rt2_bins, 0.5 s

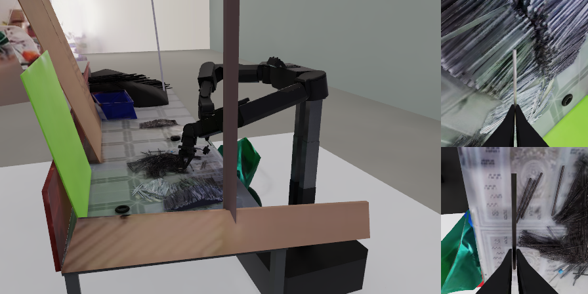R 393 -157 135, 0 0 -100, 100 -7 0, 5. L 579 73 94, 30 37 -88, 47 75 47, 1. Camera 995 1683 795, -33 -88 -34, -94 35 0

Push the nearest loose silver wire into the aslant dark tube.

0 128 128 128 128 128 128 255 117 141 139 73 97 174 255
